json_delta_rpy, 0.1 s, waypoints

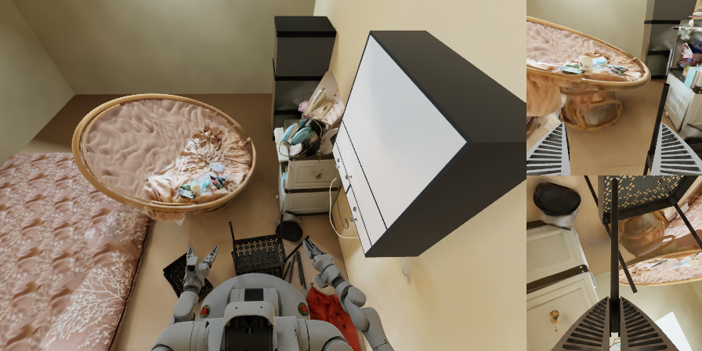R 419 -262 556, 87 38 -32, -25 89 38, 11. L 402 253 551, 92 0 -39, 0 -100 0, 119. Camera -63 -28 1652, 65 -1 -76, -1 -100 1

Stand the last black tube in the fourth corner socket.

{"right": {"position": {"x": -0.1, "y": 3.0, "z": -16.9}, "rotation": {"roll": 0.3, "pitch": -0.3, "yaw": -0.2}, "grip": 0.00}}
